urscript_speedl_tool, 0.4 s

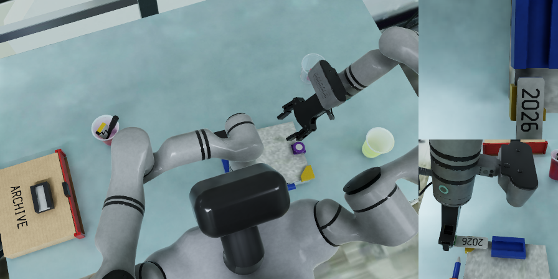R 190 993 416, -56 80 -19, -32 0 95, 54. L 82 1116 250, 6 98 -21, 97 0 24, 19. Camera 1194, 0 93 36, 100 0 0

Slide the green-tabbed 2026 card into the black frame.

speedl(in_tool([0.000, 0.000, 0.000, 0.00, 0.00, 0.00]), a=5) # right
rq_move(40) # right
speedl(in_tool([0.008, -0.216, -0.027, -0.01, 0.03, -0.03]), a=5) # left
rq_move(255) # left
